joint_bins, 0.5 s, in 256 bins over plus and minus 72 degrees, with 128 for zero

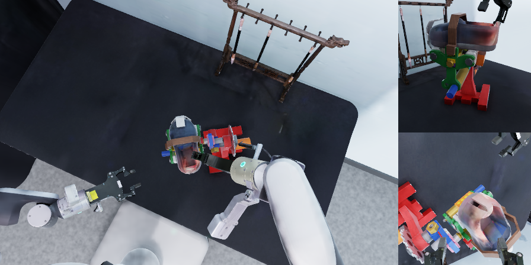R joints 116 46 -115 -92 -1 -53 38, 425 -65 296, 0 56 -83, -18 82 55, 68. L joints -6 73 74 -127 -33 -22 30, 291 113 138, 78 -58 -23, -59 -81 1, 37. Camera 321 -96 1029, 21 11 -97, 48 -88 0

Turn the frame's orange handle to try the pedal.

110 134 121 147 145 142 118 204 128 128 128 128 128 128 128 140
